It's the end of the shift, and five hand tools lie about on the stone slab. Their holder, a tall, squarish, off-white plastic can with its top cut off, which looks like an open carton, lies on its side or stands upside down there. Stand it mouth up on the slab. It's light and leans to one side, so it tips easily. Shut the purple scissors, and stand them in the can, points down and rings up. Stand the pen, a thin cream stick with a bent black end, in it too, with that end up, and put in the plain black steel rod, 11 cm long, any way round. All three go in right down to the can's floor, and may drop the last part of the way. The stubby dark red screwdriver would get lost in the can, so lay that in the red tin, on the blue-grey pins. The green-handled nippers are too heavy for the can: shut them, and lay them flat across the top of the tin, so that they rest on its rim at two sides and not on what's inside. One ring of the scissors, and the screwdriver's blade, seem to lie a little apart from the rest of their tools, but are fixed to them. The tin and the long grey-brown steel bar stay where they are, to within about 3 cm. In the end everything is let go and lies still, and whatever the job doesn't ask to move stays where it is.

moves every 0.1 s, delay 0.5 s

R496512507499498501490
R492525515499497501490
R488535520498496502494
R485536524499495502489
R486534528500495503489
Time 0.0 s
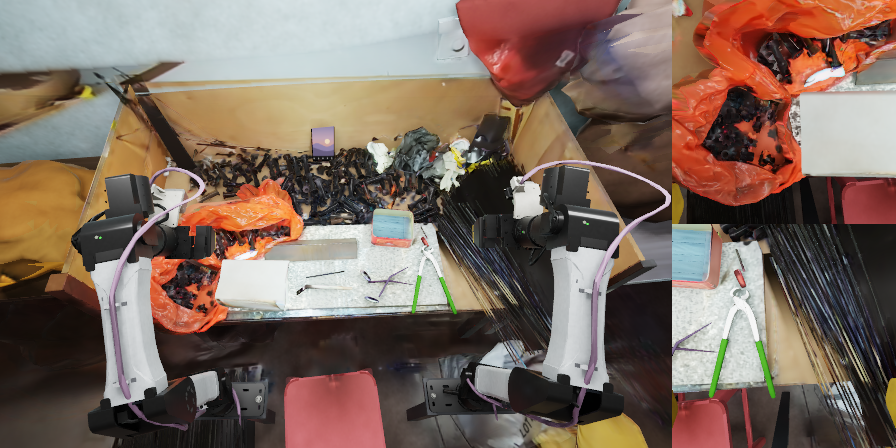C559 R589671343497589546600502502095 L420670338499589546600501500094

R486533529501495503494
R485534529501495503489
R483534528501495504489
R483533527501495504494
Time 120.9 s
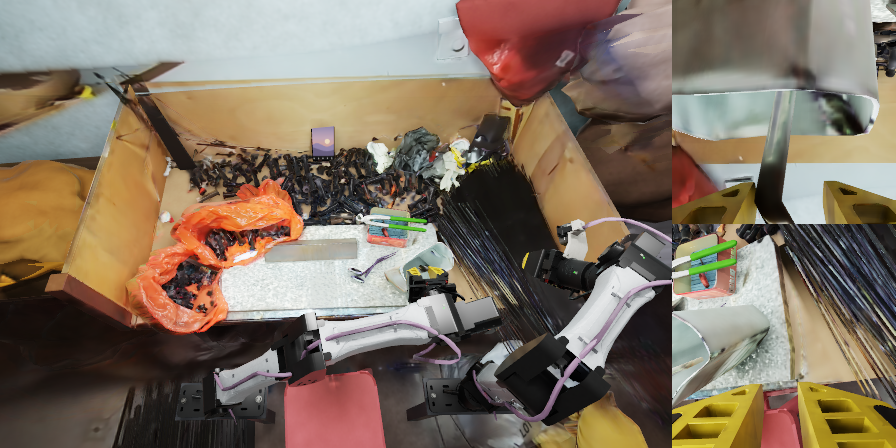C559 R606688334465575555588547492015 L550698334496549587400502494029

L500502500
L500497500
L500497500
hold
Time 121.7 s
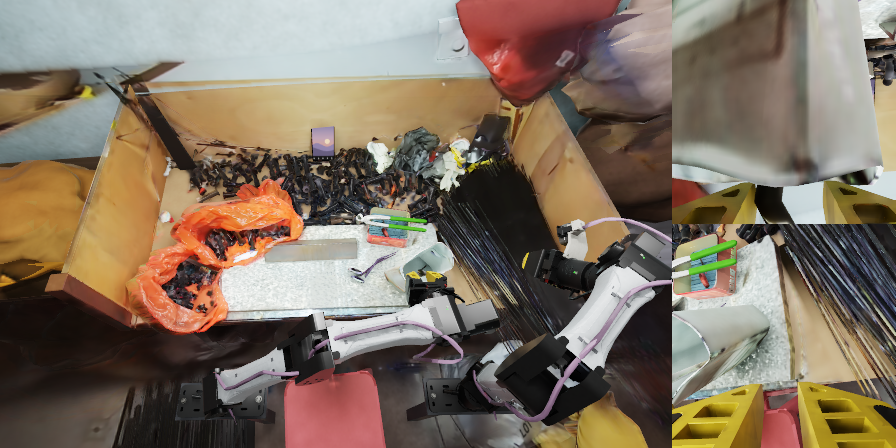C559 R606688334465575555588547492015 L550704334493551586400496494029

hold
hold
hold
hold
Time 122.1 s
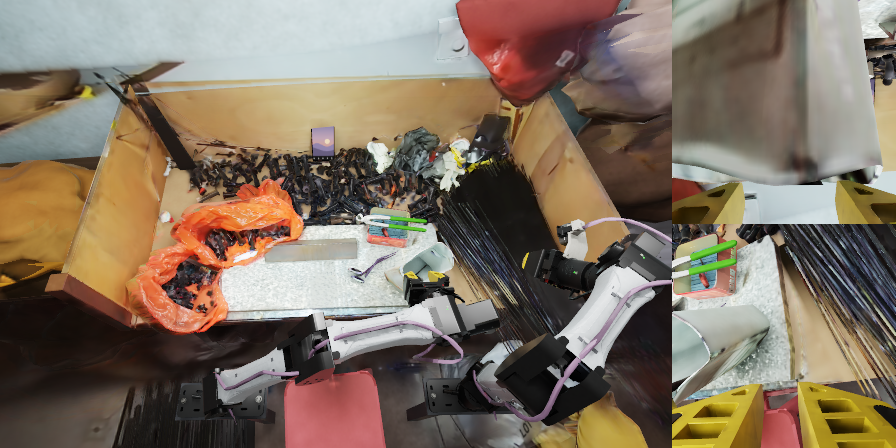C559 R606688334465575555588547492015 L550704334493551586400496494040

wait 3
R491500502500493497500 L494487496500501498500
R481501503501486493500 L488474492499502495500
R481501503501486493500 L487472491499502495500
R477501502501483491500 L486472488497504486500
R476502501501481489500 L488479485496506478500
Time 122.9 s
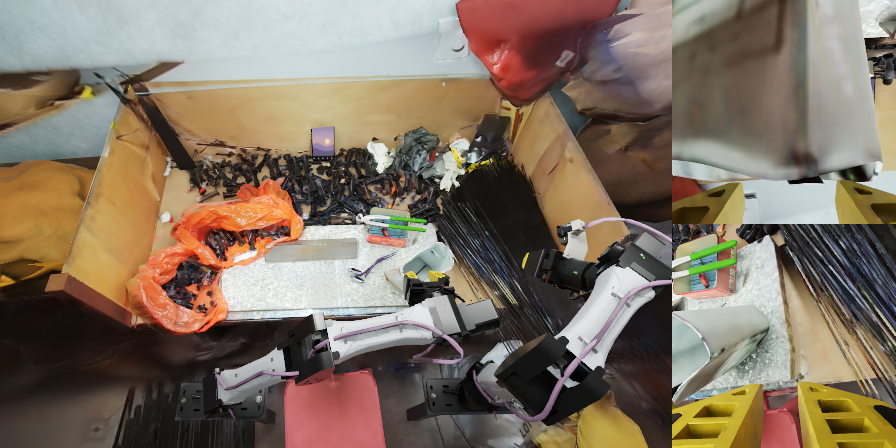C559 R606688334465576555588547492015 L550704334493551586400496494040

R471504502500477488500 L487490482494507474500
R469504502500475487500 L495491481494508468500
R470504502501475487500 L502491482494509464500
R471503502501475486500 L503493481494509464500
R472502502502476486500 L507492482494510464500
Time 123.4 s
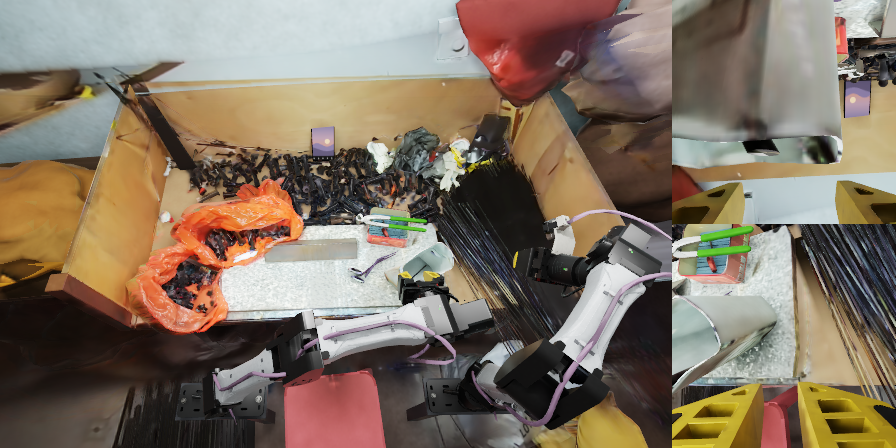C559 R599687335462577550591540508015 L543702331496554584400499496040

R473501503502476485500 L510492483493510463500
R474501503502476485500 L513493485493510463500
R474501504502476485500 L514494486493510463500
R474503505502476486500 L517495489493509462496
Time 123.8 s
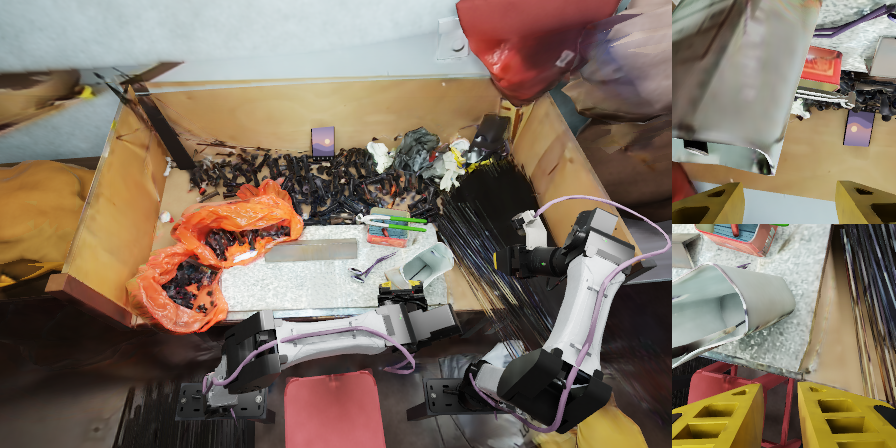C559 R588688337458581540590530532015 L536704326514559579402522501040

R475505505501476486500 L519495491493508461500
R475507506500477486500 L524495492493508460490
R476507507500477485500 L526493493493508459492
R475506507501477485500 L530493495493509459488
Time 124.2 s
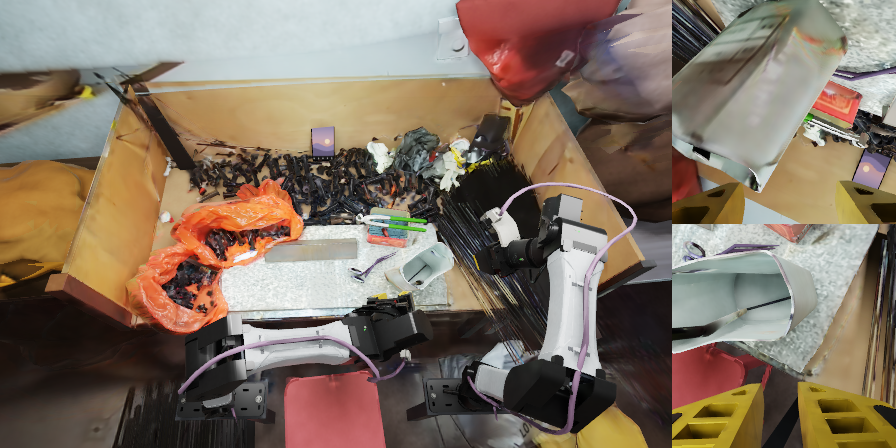C559 R577688337460586532581517556015 L535709321535559573411546506040

R475506507501476485500 L533496496493509459492
R475506506500476485500 L535504497492509461489
R476506506500476485500 L535507496492510462493
R476507505500476485500 L534504496493510461490
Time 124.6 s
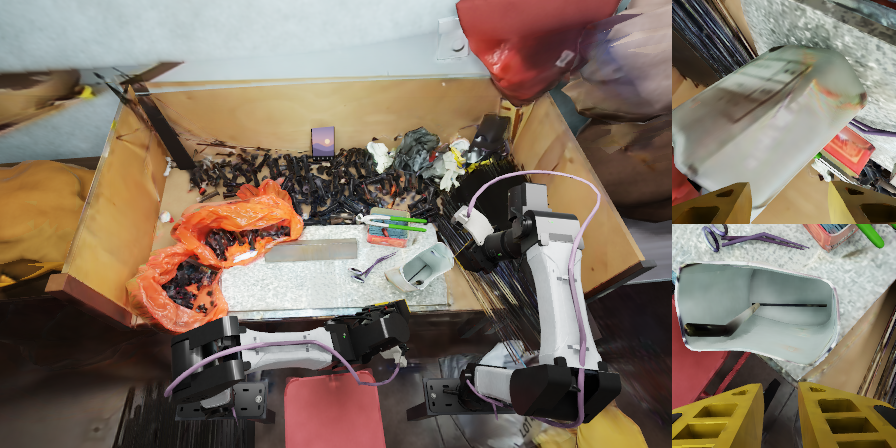C559 R567688338463590524566507575015 L537716319554553566426567506029

R476507504500476485500 L533499496493510459493
R475507504500476485500 L532496496493510459488
R475507504500476485500 L531493496493510459492
R476508504500476484500 L524479496496508466500
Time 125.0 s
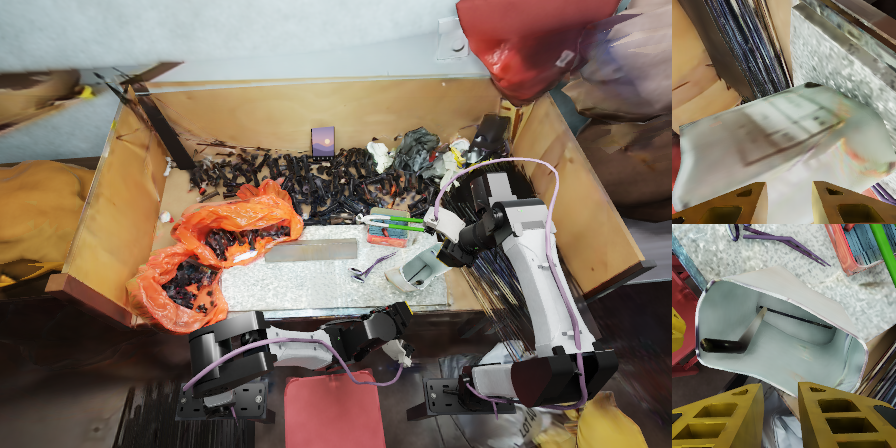C559 R557688341469593518545497589015 L545724319570541558447585503015

R476508504499476484500 L516466496499506472500
R476508504499475484500 L508459495501504479500
R476508504499475484500 L506464496502503483500
R477509503499475483500 L503473497501502488500
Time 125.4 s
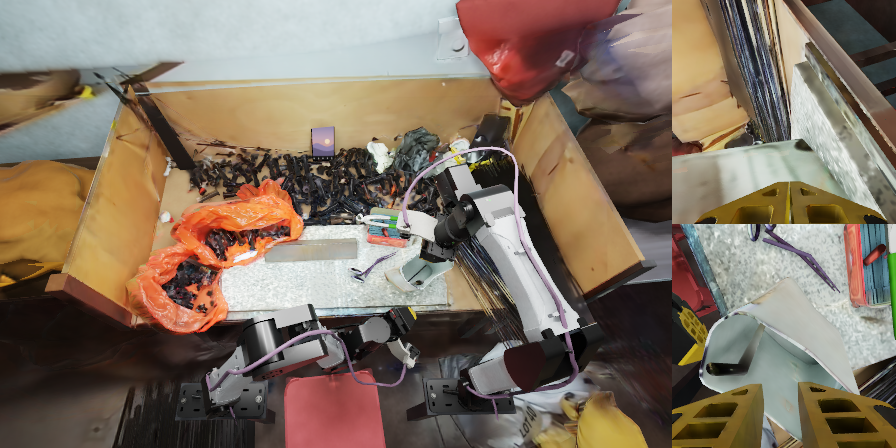C559 R547688342477596514520491598015 L553737320582528550470595497000

R477509502499475483500 L502478497501502490500
R478513502499475483500 L501482498501501492500
R479517501499476483500 L501486498501501494500
R481526501499477483510 L500490499501501496500
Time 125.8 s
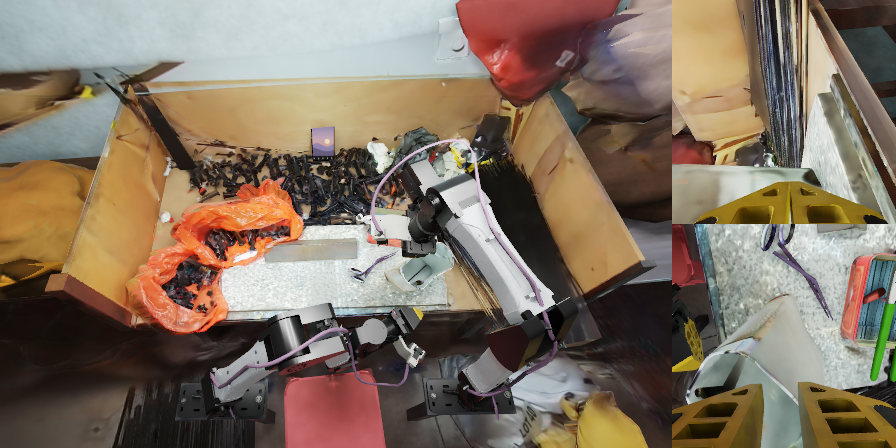C559 R536688344485598511494488599015 L557734319587515547485599496000

R482532501499477483510 L500495499
R484540502499479484525 L499498499
R484546504499481486520
R488541505500485489511
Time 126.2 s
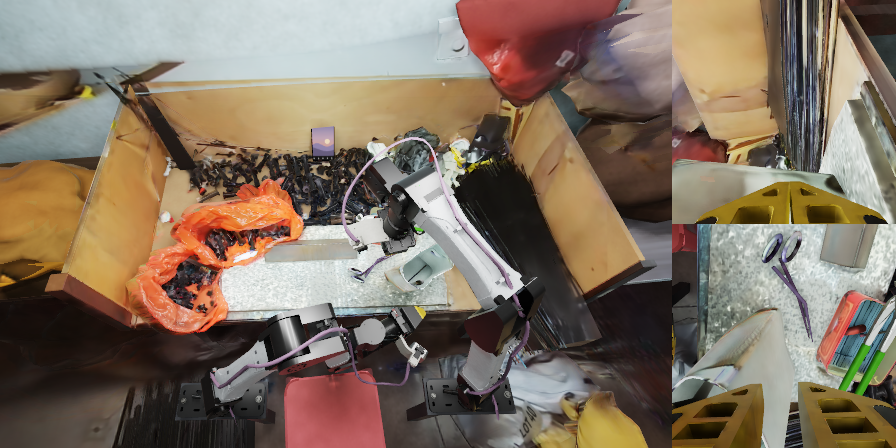C559 R526689346494599512469487594015 L557730319588509546492600497000

R488544506500486490521 L499502500
R488544506501487491521
R487546505501488492511
R490538504500490493500
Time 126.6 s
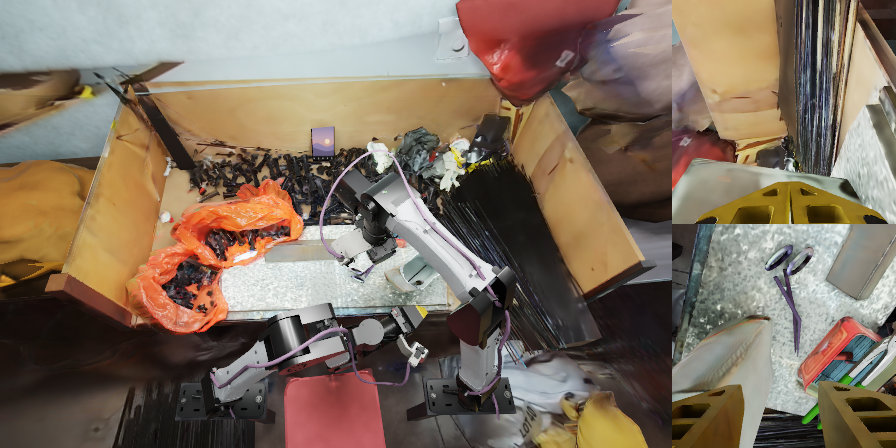C559 R520698345504599511449492586044 L558728319589506546494600497000

R491534504500491494520
R493530504500492494520
R495531502500493493511
R496530500499493493500
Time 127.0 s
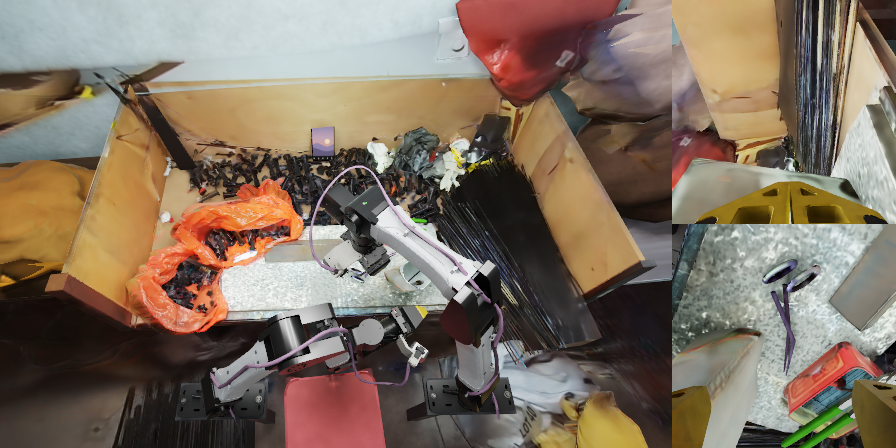C559 R516708346508599512439495579064 L558728319589506546494600497000

R497528499499494493500
R498525499499494493500
R499523499499495494500
R499524498498495493500
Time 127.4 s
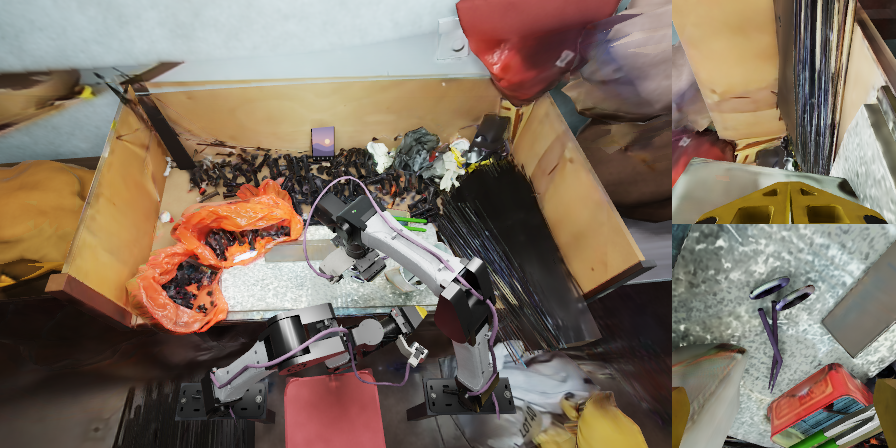C559 R513715347509599515434495575083 L557728319589507546494600497000

R500524497498495493500
R500523497498496493500
R502520497498496494500
R503517497498497494500
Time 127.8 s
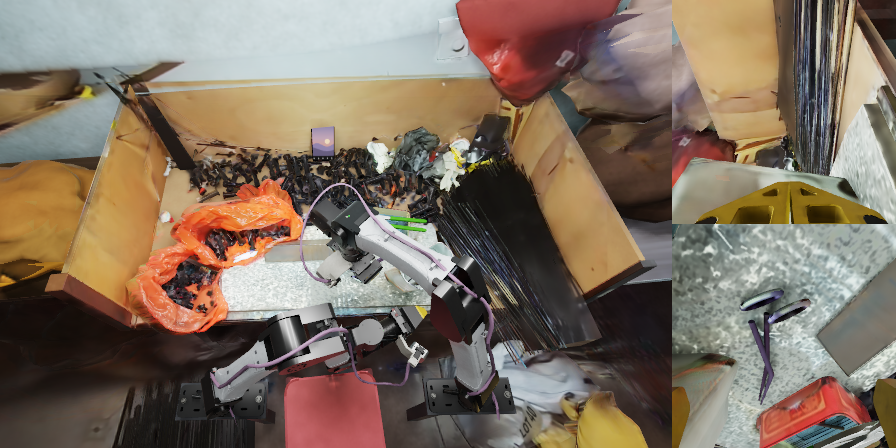C559 R512719348510598516432495573083 L557728319589507546494600497000

R504515496498497494500
R504514496498498494500
R504515496498498494500
R504515496498498494500
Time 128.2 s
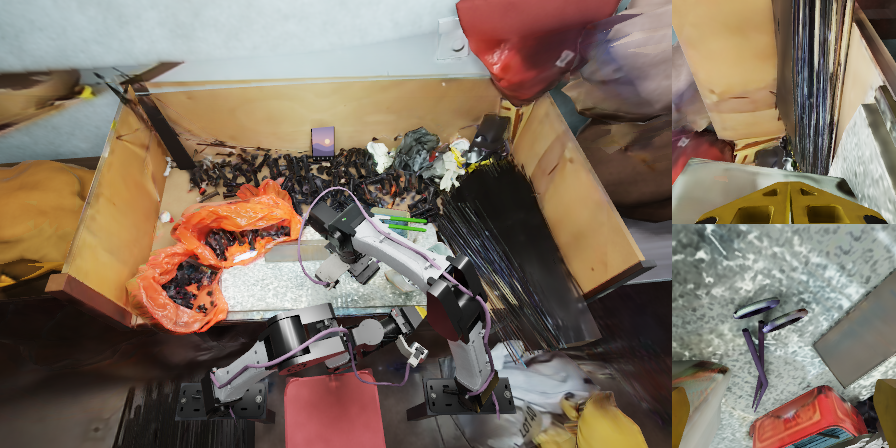C559 R510721348511598516430496571083 L557729319589507546494600497000

R504513496498498495500
R503508497498498496500
R501502499
hold
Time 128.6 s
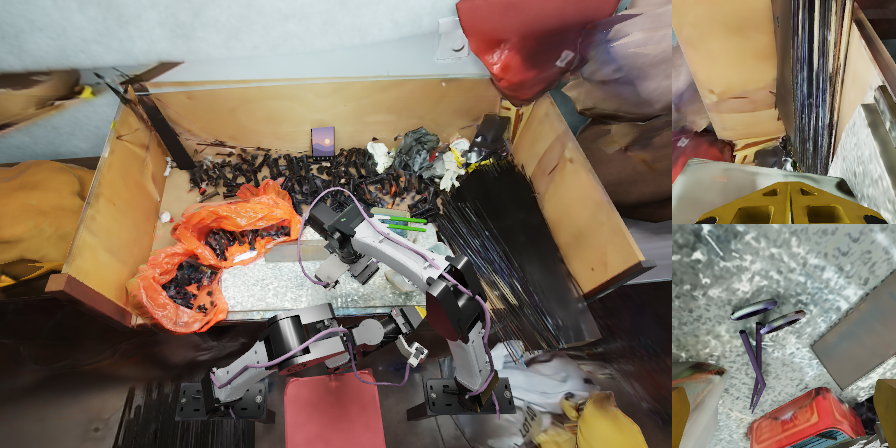C559 R511722348511598516430496571083 L557729319589507546493600497000

hold
R500498499
R500498499
R500498500
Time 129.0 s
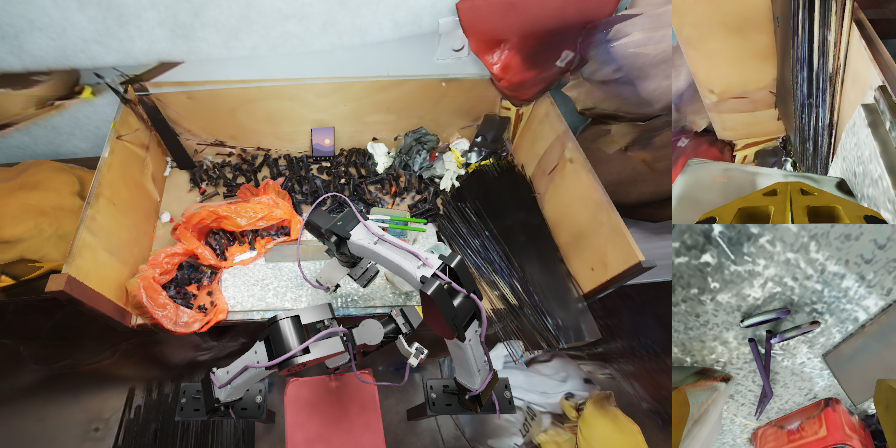C559 R511725347515598515428501570083 L557729319589507546493600497000

hold
hold
hold
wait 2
R502515502
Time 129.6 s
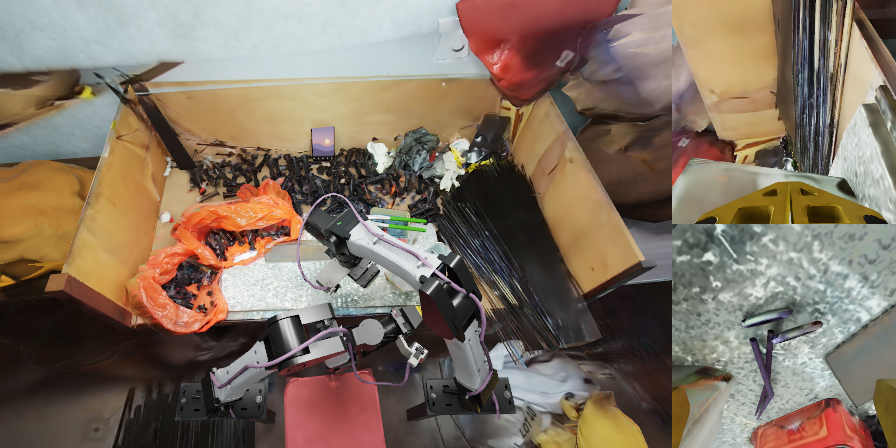C559 R511725347516598515428501570083 L557728319589507546493600497000

R504528504
R504531505
R504533507
R501530509502501502500
R503527510502501503500
R503522509502501502500
R502519509502501502500
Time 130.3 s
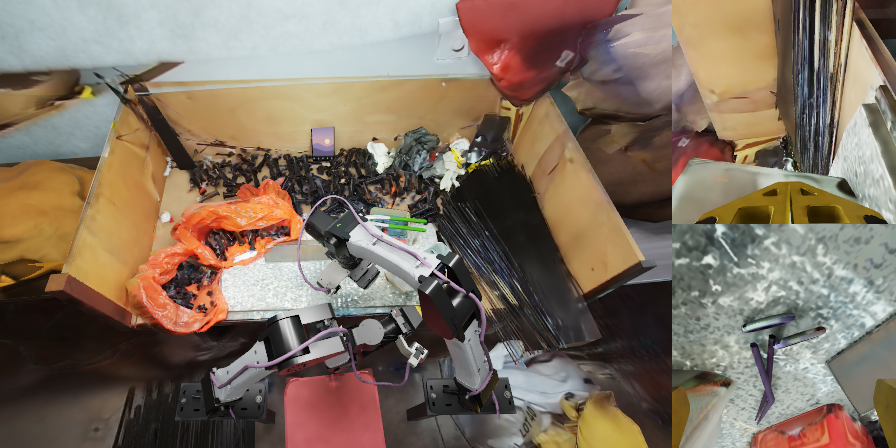C559 R512730346517598513428503569083 L557728319589507546493600497000

R502516507502501502500
R503516505
R504513504
R504512505
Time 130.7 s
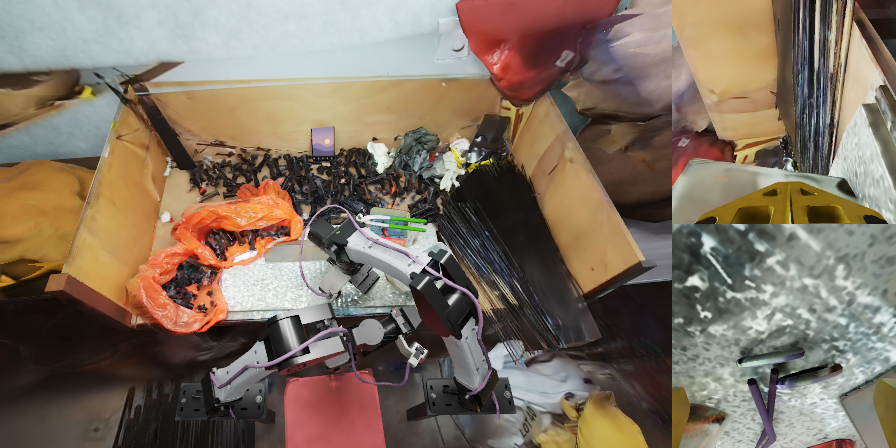C559 R513738347517598513427503569083 L557728319589507546493600497000

R504512505
R504514504
R505515503
R505512503
